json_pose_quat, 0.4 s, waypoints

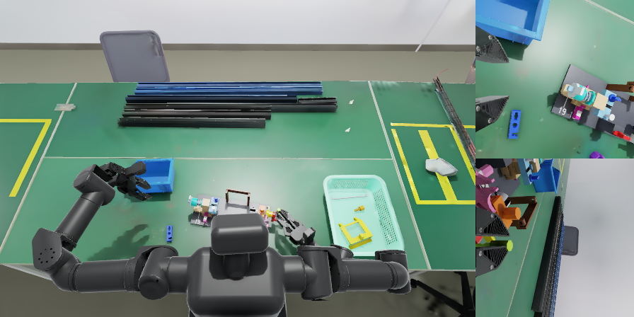R 335 -190 157, 80 59 -11, 59 -80 1, 13. L 390 401 235, 10 -41 -91, -97 -25 1, 44. Camera -161 -12 1384, 54 1 -84, 1 -100 -1
{"right": {"position": [0.335, -0.190, 0.157], "rotation": [0.205, -0.708, -0.236, -0.633], "gripper": 0.013}, "left": {"position": [0.390, 0.401, 0.235], "rotation": [0.134, 0.773, -0.596, 0.168], "gripper": 0.044}}

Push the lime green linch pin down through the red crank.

{"right": {"position": [0.335, -0.188, 0.151], "gripper": 0.000}, "left": {"position": [0.389, 0.401, 0.234], "rotation": [0.138, 0.770, -0.599, 0.172], "gripper": 0.045}}
